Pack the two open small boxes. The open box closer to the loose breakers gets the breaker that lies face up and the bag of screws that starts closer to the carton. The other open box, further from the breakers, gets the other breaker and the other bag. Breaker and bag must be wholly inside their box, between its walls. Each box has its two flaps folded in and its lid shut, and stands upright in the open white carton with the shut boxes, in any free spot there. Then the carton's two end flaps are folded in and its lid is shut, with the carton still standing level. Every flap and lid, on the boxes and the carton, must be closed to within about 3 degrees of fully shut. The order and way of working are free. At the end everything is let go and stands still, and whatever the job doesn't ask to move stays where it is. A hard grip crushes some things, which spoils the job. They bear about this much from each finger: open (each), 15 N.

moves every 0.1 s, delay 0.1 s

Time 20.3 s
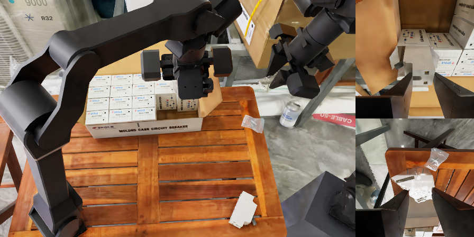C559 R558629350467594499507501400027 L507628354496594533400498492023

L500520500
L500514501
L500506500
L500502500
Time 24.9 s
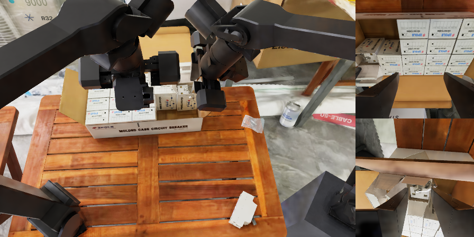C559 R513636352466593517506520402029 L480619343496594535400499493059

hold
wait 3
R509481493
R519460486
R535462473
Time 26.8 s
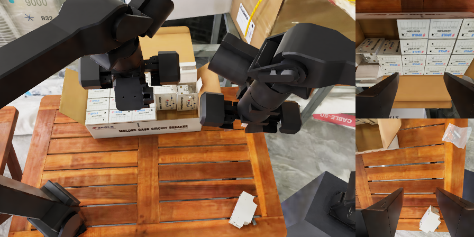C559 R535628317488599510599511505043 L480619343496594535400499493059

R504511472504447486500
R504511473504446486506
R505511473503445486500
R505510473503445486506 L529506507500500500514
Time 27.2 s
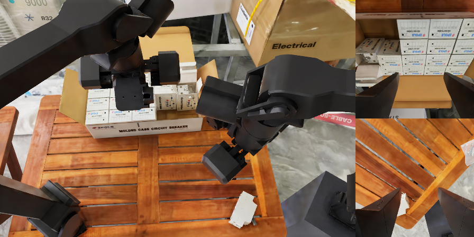C559 R535632306499599511569493572049 L480619343496594535400499493059

R504510473502445486500 L559512515500500499514
R504510473502444485506 L574514519500500499519
R505510473501443484500 L573513519500500499510
R505511473501443483506 L543507512500500500507
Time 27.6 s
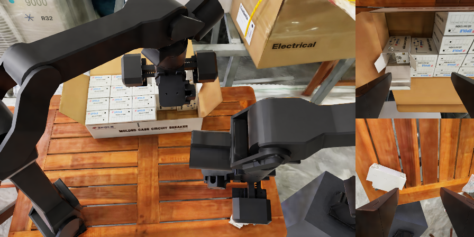C559 R536636295508598516496484599055 L502624349496594535400499493083

R505511473500443483500 L514502504
R504510474500443482505 L498499501
R504510474501443481500
R503506485501466489500
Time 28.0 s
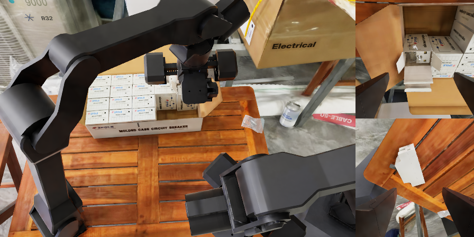C559 R536640283515596525424495564060 L509626351496594534400498493086

R501502495500489496500
hold
hold
hold
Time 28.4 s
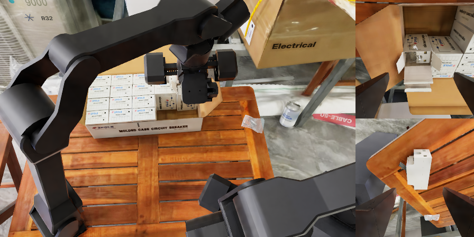C559 R537641281516595529412500548061 L509626351496594534400498493086

hold
R505515508 L500510506501499495500
R510530517 L500519513501497491500
R508538514500500500494 L501523511501497493500
R503539507500500501494 L501522503
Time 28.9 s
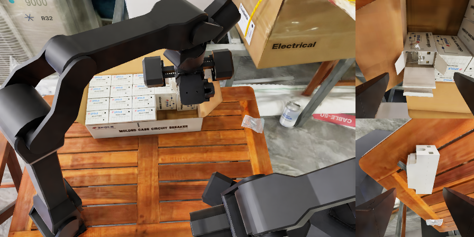C559 R539649284516595528412501548060 L509631354502594535401505491086

R501523502 L501512500
R500508501 L500504500
R499499500500500500474 L499499501500500502491
R500500500500500500474 L500498500499500504491
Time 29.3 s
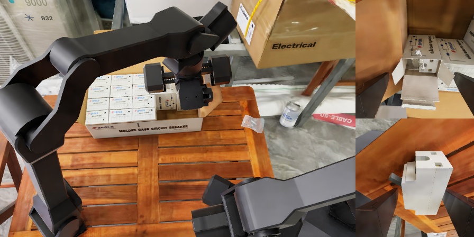C559 R540656285516595528412500548049 L509635354502593536401506491082

R499500500500500500488 L500497500499500505491
R500500501501500500495 L501497500499500505500
R500480500500500500495 L501497500500500503485
R500460500500500500495 L501497500500500502494
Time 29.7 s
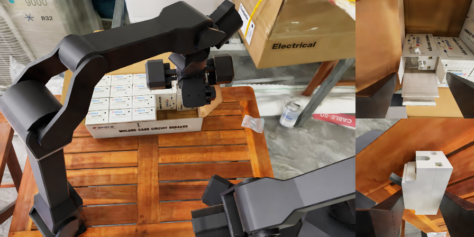C559 R540655285516595528412500548036 L509633354497594535400500491065

R501449500500500500505 L501499500500500501482
R502450500 L501500500500500501492
R501470500 L500504500500499500479
R500490500 L501506500500500500493
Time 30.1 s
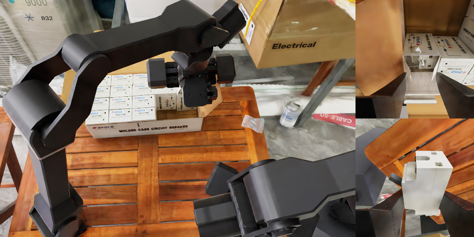C559 R540637285516595528412501548036 L510633354496594535400499491039

L500508500500500500478
L500509500500500500493
L500506500499500500492
L500502500500500500508
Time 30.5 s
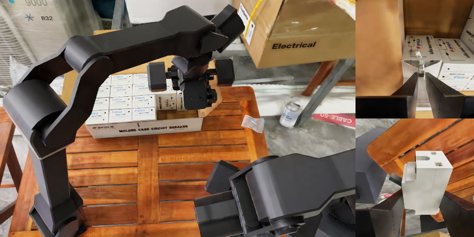C559 R540636285516595528412500548036 L510636354496594535400499490015

L500483500500500500492
L499467498500500500494
L500473499
L499492499
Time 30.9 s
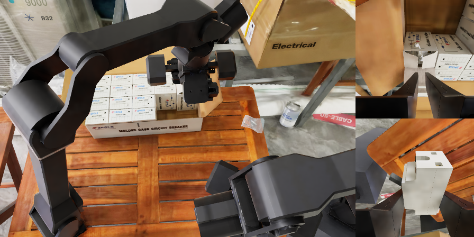C559 R540636285516595528412500548036 L510629354496594535400499490011

hold
hold
hold
hold
L499497514492501500488
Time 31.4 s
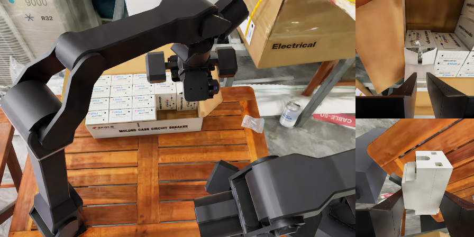C559 R540636285516595528412500548036 L510628354496594535400499490012

L498494528484501499488
L496498531488501499500
L497504525496500500500
L501512513
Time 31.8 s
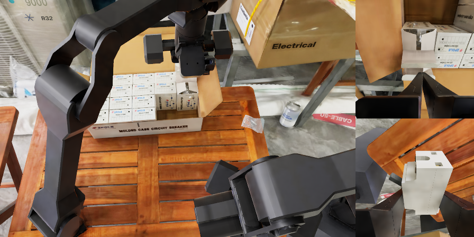C559 R540636285516595528412500548036 L509627363497598521400498491000

L501517503
L501513499
L501505499
L500502493
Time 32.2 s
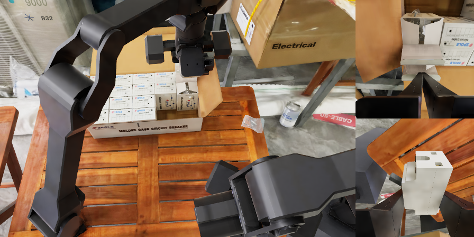C559 R540636285516595528412500548036 L509630366497597524400499491000

L501501487
L501501486
L501500489
L501500488
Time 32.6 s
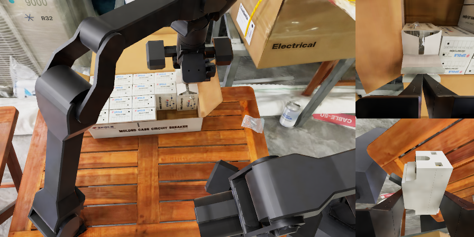C559 R540636285516595528412500548036 L509631361496598522400498491000

L501501486
L502505485
L502508485
L501511488
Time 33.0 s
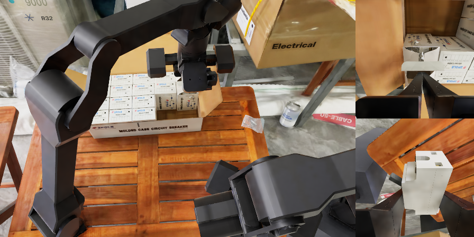C559 R540636285516595528412500548036 L510632356496598522400498491000

L501513491
L501513494
L500513496
L500506499
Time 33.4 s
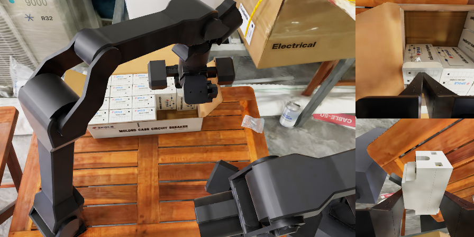C559 R540636285516595528412500548036 L510637352496598522400498491000

L500502500
hold
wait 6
L500491509507501500500
L501483518515501501500
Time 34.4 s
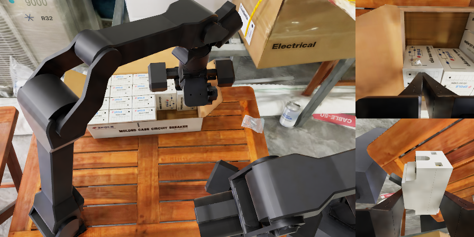C559 R540636285516595528412500548036 L510637352496597523400498491000

L501485521512501501500
L501491519505502501500
L500494515
L500493511
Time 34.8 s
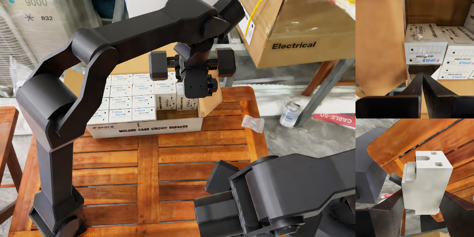C559 R540636285516595528412500548036 L510633360496594535400498493000

L500493509
L500494509
L499496508
L499497508
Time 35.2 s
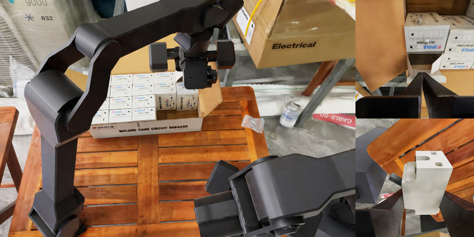C559 R540636285516595528412500548036 L510631364496594535400498493000

L500497505
L500498502
hold
hold
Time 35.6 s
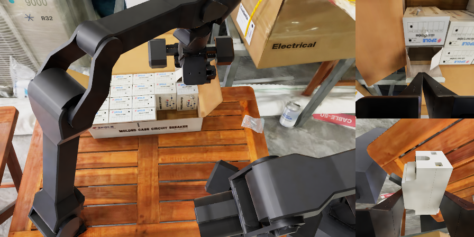C559 R540636285516595528412500548036 L510631365496594535400498493000

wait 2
R488500509497515515500 L503505495
R476500519494531529500 L505512491
R469499524491537536500 L513510493
R470499523491535536500 L520504499
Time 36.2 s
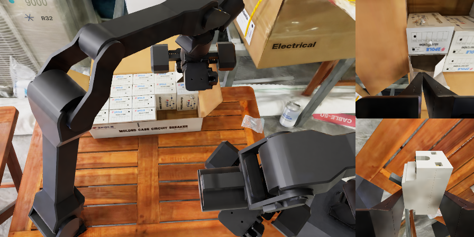C559 R534636291498598522430483570036 L512633363496594535400498494000

R470498523491531535500 L514500500
R469497523491530535500 L505500500
R470497523490527536500 L490508500
R470496523490525536500 L479516499
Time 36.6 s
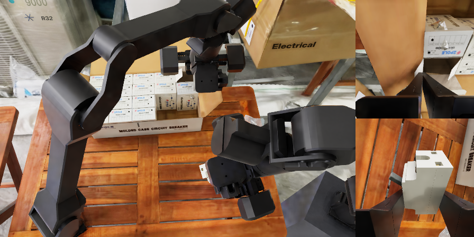C559 R524636301460590520479471593036 L516634363496594535400498494000

R472497522489522536500 L480513499
R472497522490519536500 L487504499
R476500519489516536500 L490495499
R479501516489513536500 L489493499
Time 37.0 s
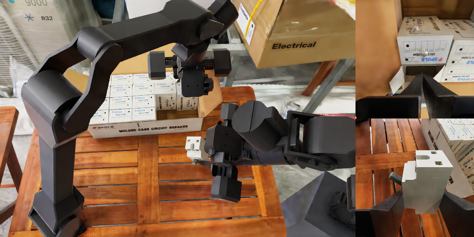C559 R514636310428564526521485596036 L509637363496594535400498493000

R484519514496508529500 L486493499
R486536512502504522500 L485494498
R493538506504501512500 L487497499
R498532501502500506500 L490499500
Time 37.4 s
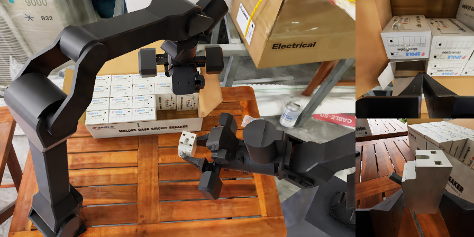C559 R508645316412536532534499594036 L504635362496594535400498493000

R500518499 L495500499
R500506500 L498500500
L500489499
L502478499
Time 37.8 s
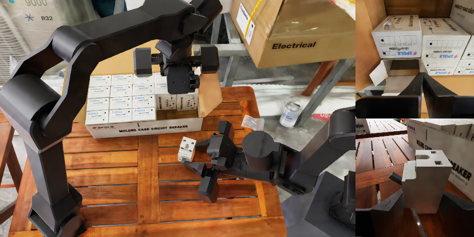C559 R508652316411533532534499594036 L502634362496594535400498493000

L494472487500500499520
L485473475500500500520
L477474466500500500540
L474475462499500500521
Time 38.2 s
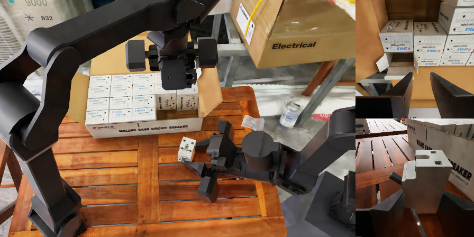C559 R508652316411533532534499594036 L499623356497594535400499494027

L483485477500500500512
L495496492
hold
hold
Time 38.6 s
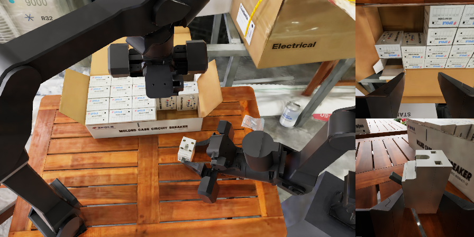C559 R507652316411533532534499594036 L493618348497594535400499494043

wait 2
R500502500
R500504500
R500504500
R500504500
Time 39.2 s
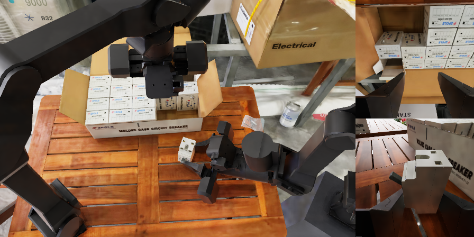C559 R507653316411533532534499594036 L493618348496594535400498494043

R500504500
R500504500
R500505500
R500500500
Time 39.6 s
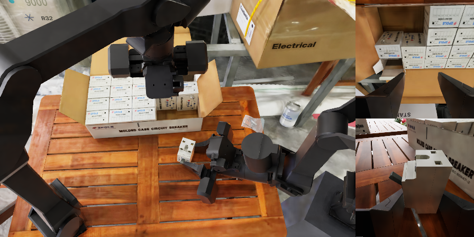C559 R507654316411531533534499594036 L493618348496594535400498494043

R500500500500500500500
R501502500
hold
R501502499
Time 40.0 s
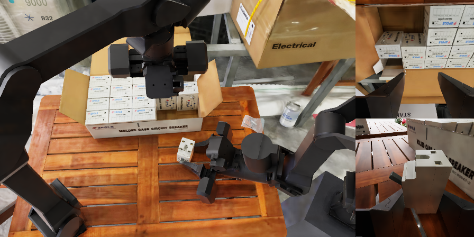C559 R507654316411531533534499594036 L493618348496594535400498494043

hold
R501502500500500499516
R501502500500500499516
R501501499500500500510
hold
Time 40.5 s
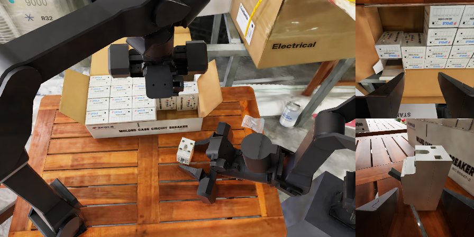C559 R507655316411532532534499594052 L493618348496594535400499494043

R516489495500500500508
R532480489500500500508
R537464488500500500505
R529452490
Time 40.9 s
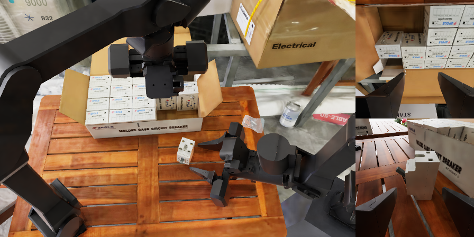C559 R515648313411531532534500594059 L493618348497594535400499494043

R518467494
R520480503493505496500
R524478511488510494500
R526488516478515489500
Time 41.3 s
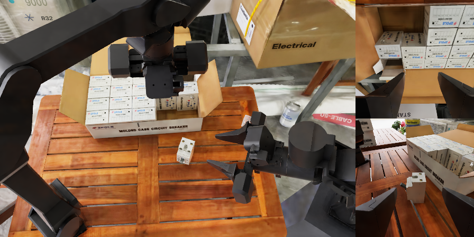C559 R524635312413535534538503593059 L493618348497594535400499494043

R524498517472517487500
R524502521468522488500
R525506523468525488500
R526508524468528489500
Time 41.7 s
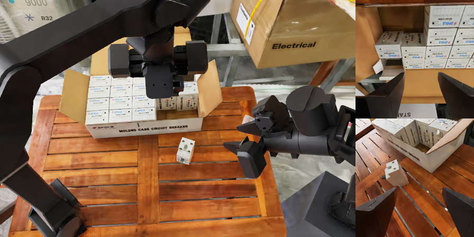C559 R535635320432564536563528572059 L493618348497594535400499494043

R526508524467530490500
R526508524467531491500 L509507484497483495500
R526508524467533491500 L519514467494468490500
R526508524468535492500 L524518457493460489500
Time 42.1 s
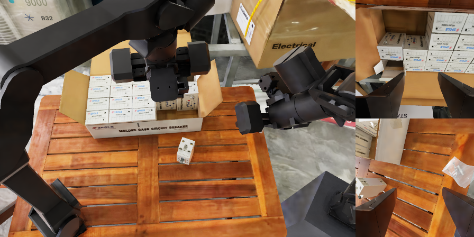C559 R546638329456586525589539522059 L496619345496594533402502480043

R526507523468536493500 L524519458494460491500
R526507523468537493500 L524518458495460493500
R526506523468538493495 L524518459496460494500
R526507522468538493495 L524517459499460495500
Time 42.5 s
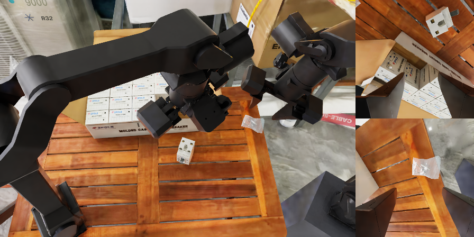C559 R557641338472596501588525459057 L505626328490597523429510431043

R525506522468538493500 L524517459500460496500
R514504514481523496500 L514510475500476498500
R504501505494508499500 L505503492500492500500
hold
